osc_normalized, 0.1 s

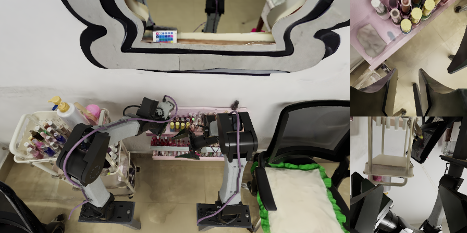R 280 -37 116, -10 84 -53, -97 -19 -13, 87. L 366 37 142, 48 -43 -77, -65 -76 2, 33. Camera -97 -41 950, 55 1 -83, 3 -100 0

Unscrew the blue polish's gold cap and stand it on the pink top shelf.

[0.000, 0.018, -0.018, 0.019, 0.022, -0.019, -1.00, 0.028, -0.025, -0.030, -0.002, -0.011, 0.003, 0.26]
